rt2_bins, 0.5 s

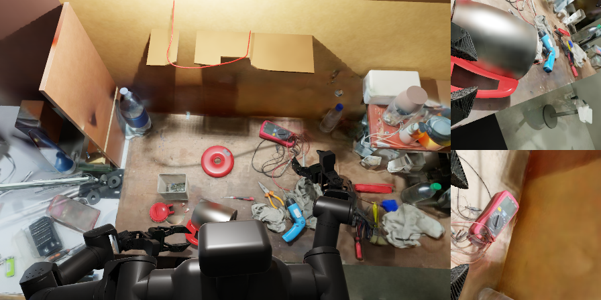R 486 -333 182, 79 22 -57, 26 -96 -1, 95. L 169 146 112, 4 -84 -53, -93 16 -32, 37. Camera 39 19 1462, 34 -2 -94, -4 -100 1

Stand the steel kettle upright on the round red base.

0 128 128 128 128 128 128 0 113 126 110 124 121 111 159
